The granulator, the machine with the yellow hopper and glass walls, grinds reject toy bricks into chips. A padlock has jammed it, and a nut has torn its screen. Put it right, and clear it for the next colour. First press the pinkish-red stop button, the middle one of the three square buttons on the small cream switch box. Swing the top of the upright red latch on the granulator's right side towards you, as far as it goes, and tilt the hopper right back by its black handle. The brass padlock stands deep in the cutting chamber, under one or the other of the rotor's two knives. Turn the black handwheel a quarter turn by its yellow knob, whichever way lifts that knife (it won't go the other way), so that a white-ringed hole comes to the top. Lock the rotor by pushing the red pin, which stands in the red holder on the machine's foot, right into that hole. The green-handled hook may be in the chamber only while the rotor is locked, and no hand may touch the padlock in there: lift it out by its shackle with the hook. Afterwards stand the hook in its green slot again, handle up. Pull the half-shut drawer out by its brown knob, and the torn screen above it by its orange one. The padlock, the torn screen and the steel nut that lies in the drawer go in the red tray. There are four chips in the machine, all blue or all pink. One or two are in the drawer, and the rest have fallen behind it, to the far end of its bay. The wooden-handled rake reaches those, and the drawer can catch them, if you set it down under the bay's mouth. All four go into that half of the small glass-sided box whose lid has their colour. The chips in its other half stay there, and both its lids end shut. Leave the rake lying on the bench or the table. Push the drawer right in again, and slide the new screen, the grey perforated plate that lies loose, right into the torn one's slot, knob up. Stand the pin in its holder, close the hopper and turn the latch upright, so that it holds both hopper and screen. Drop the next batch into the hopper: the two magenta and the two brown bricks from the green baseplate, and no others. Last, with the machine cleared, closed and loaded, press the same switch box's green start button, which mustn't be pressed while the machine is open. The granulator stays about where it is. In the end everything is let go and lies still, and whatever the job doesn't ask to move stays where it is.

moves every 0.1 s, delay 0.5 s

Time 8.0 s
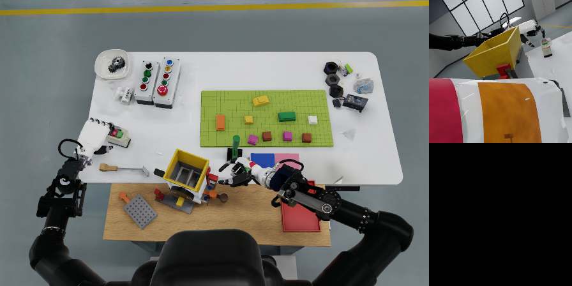C566 R499750335400508499503545589043e597705286 L401779381539588527511466594056e387731276

L500504500
L501506500
L502506500
L502505500
L502504501
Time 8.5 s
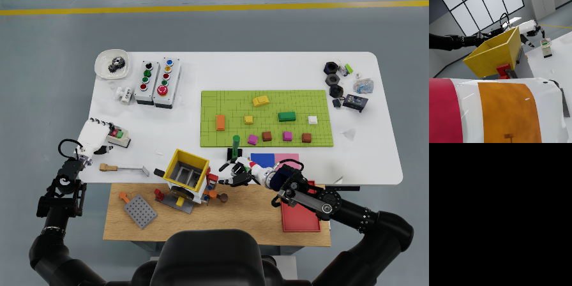C566 R499750335400508500503545589043e597705286 L401779381539588527511466594056e387731276

L502504501
L502503501
L502502501
L502503501
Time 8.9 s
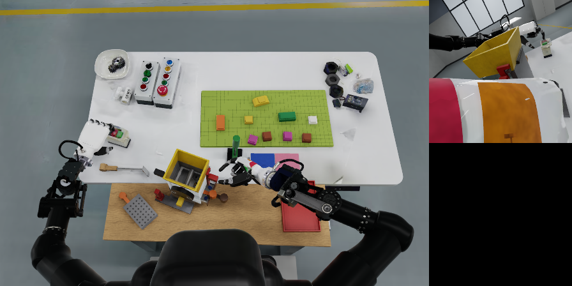C566 R499750336400508500503545589043e597704286 L401781381539588527511466594056e387732276

L502503501
L502504501
L502504501
L502504501
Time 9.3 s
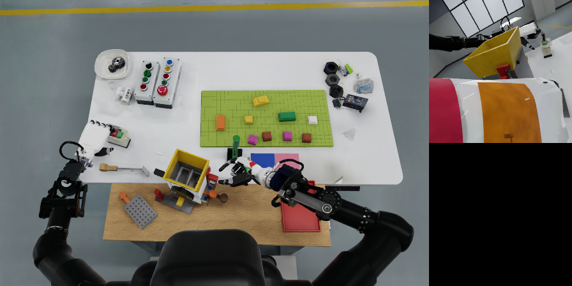C566 R499750336400508500503545589043e597704286 L401783381539588527511467594056e388733277

L502502501
L502500501
L502499501
L502499501
